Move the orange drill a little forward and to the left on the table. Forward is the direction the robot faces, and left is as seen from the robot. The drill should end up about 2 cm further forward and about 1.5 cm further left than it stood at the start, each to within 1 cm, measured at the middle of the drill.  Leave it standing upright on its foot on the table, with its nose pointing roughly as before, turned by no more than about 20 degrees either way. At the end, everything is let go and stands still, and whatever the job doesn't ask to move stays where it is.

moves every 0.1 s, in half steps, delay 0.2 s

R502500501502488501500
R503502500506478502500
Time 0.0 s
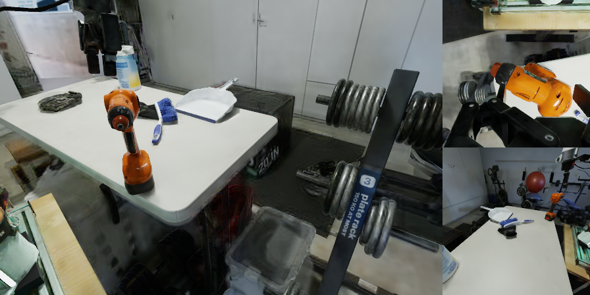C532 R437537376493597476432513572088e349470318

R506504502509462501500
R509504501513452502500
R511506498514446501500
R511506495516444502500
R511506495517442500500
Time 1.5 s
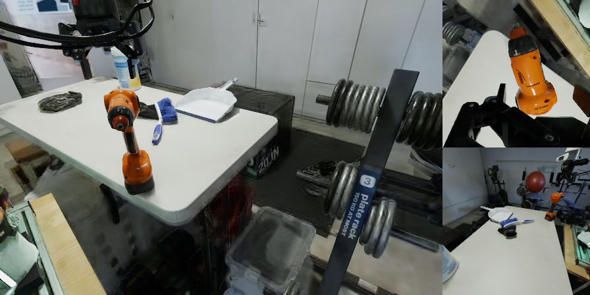C532 R442540378499600492400498493088e351473305

R504502501514462498500
R502500501510476497500
R502500501508484496500
R502500501506490495500
R504500501505494496500
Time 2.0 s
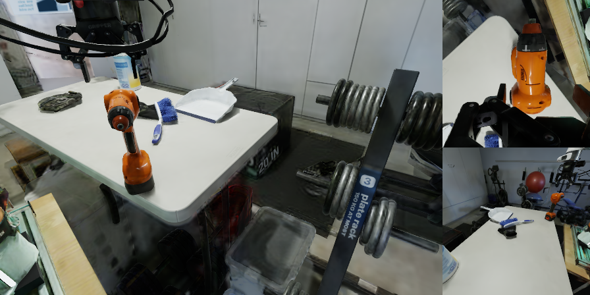C532 R442540377498600497404497473088e353475301

R504500501505496496500
R504500501505496496500
R503500500505496496500
hold
R498520499
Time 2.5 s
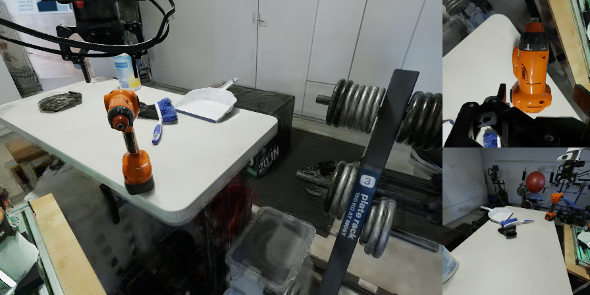C532 R442540378499600498404499470088e353475300

R500538500
R500562500
R500572500499498502500
R500558500
R501550498
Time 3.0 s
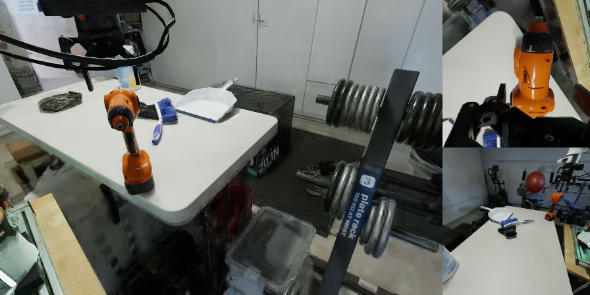C532 R442545378500600500405500469088e352477298

R503542500
R504532498
R504526498
R506520499
R506512499497500500460
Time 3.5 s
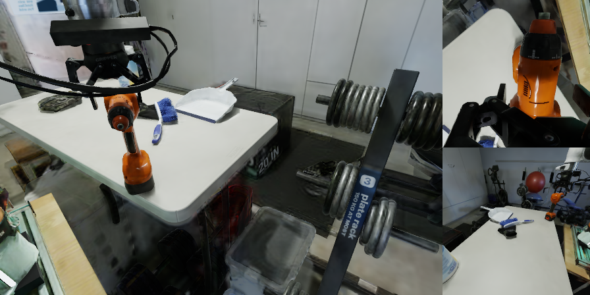C532 R442555378500600501405500468088e352477298

R507506497497500500460
R507502497497500500460
R507502497497502500460
R507502497499502502460
R507502497499502502460
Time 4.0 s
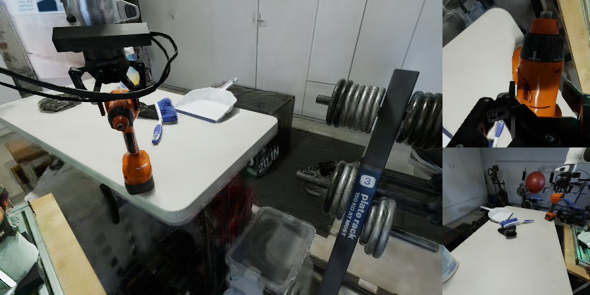C532 R442556378500600501406500467060e352477298

R504502498499502502460
R504502498499502502460
R504502498499502502460
R504502498
R504502498
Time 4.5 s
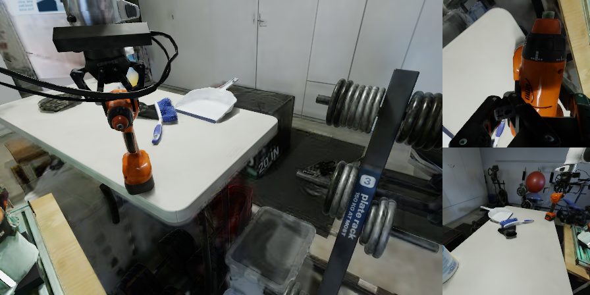C532 R442556378500600501406501467052e352477298

R504502498
R504502498
R504492498
R504482498
R504472498
R504462498
R504462498
R504462498
R504462498
R504462498
R504462501
R506466505
R504474508
R500484507
R498496506
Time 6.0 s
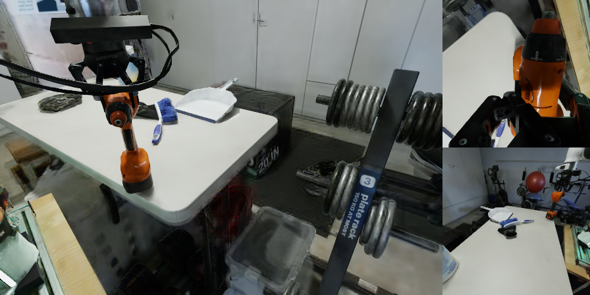C532 R443553377499600500405499468052e353476298

R496502502
R497506500
R498504499
R500504497
R500502503
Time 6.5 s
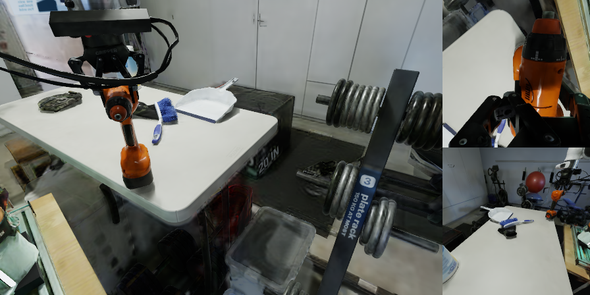C532 R443551378500600500405500468052e353476299

R501502508
R503502517
R505502528
R507504535
R511506540
R513504534
R513510529
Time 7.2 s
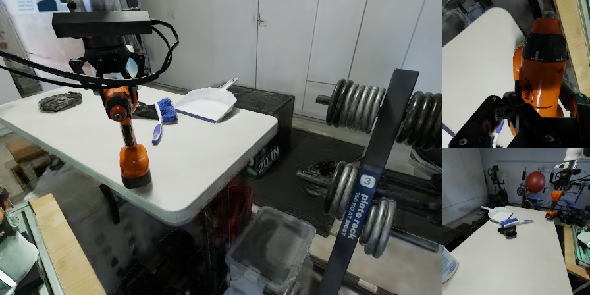C532 R442552380498600499406498467052e354475300

R512512524
R509516521
R508512520
R507516517
R504518515
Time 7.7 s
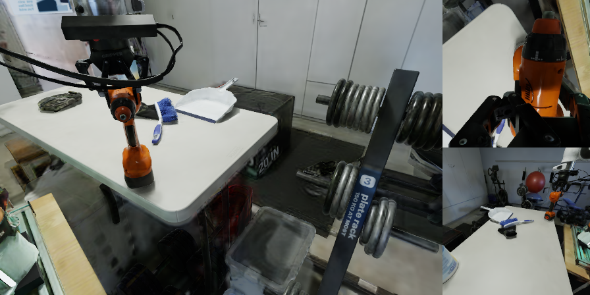C532 R443554382498600498406498467052e355474303

R504516515
R502516514
R501516513505502496490
R501514513505502496490
R502512511505502496490
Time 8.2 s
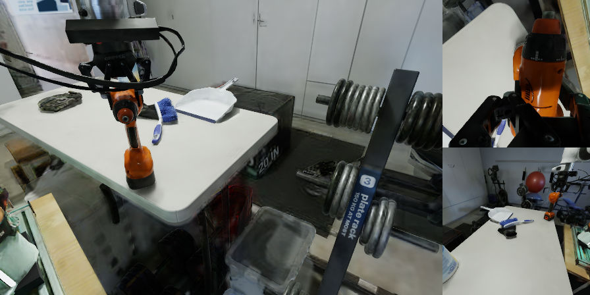C532 R443555383498600498406498467052e356473304

R502510511505502496490
R502510511505502496490
R502510511505502496490
R500508510
R499506504
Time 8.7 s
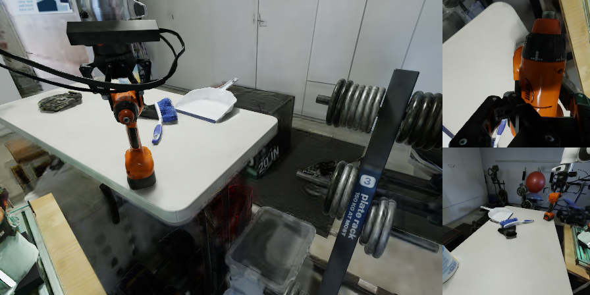C532 R443556383499600498406498467052e356473304

R497506500
R497504498
R498504496500502500523
R498504496498500499523
R498504496498500499523
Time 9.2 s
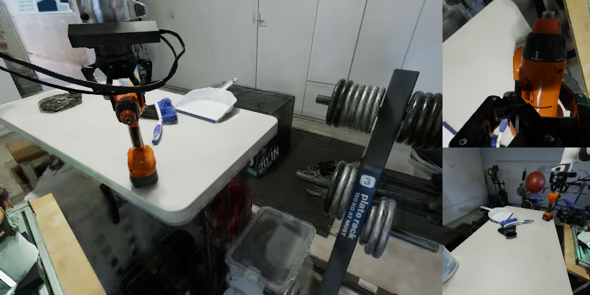C532 R444556385499600500405500468052e357473303

R497508493497500500516
R497514490496500502507
R496518492495500504500
R496518492495500504500
R497514493
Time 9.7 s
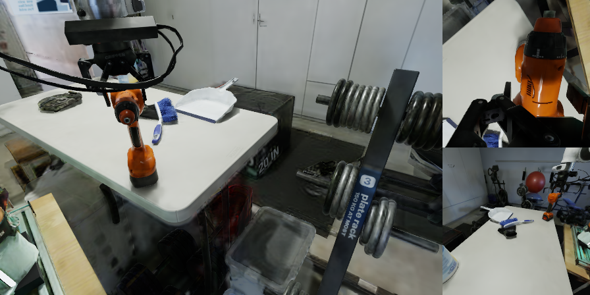C532 R444555385501600502405502468075e356474302

R501508496
R502504497
hold
hold
R503470500500500500513
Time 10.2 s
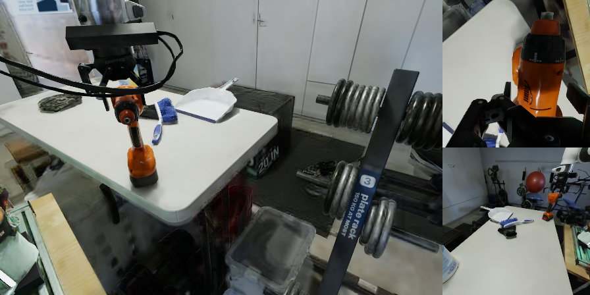C532 R443557384500600500405500468075e357474302

R503440500500500500513
R501406498500500500510
R497384500
R492394504
R487414508
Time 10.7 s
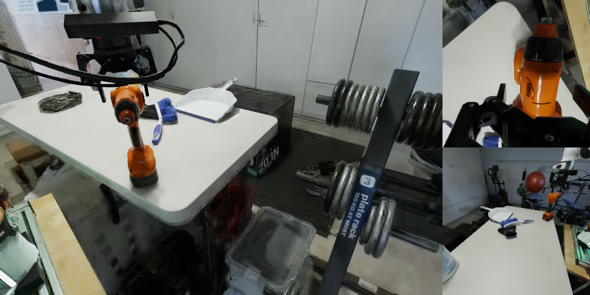C532 R445551384500600500405500469088e357473302

R484448508
R481470509
R481484509
R480488510
R480488510
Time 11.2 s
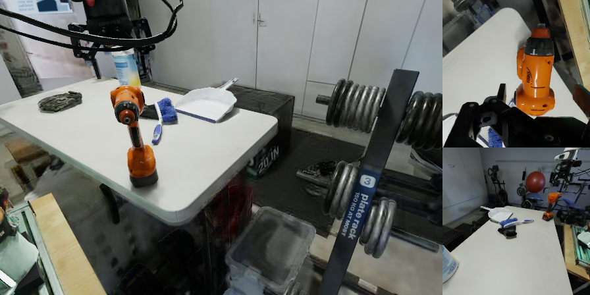C532 R446539383502600499405501469088e356474302

R480488510
R485490507
R492492504
R494496501
hold
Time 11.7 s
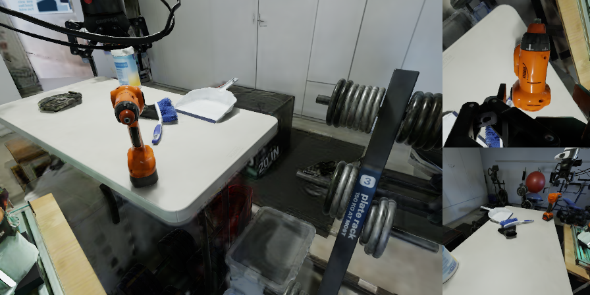C532 R444538384500600500405500468088e356474302

hold
hold
hold
hold
hold
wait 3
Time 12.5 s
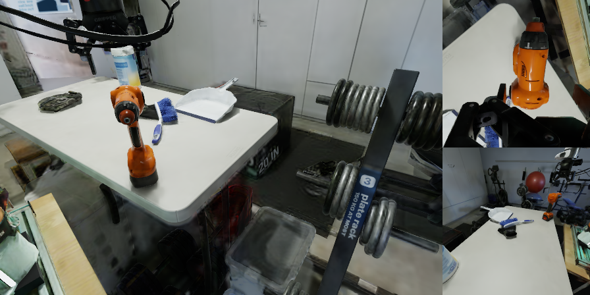C532 R443538384500600500405500468088e356474302

hold
hold
hold
hold
hold
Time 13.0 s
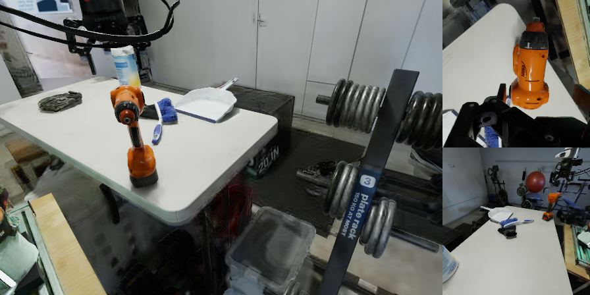C532 R443538384500600500405500468088e356474302

done
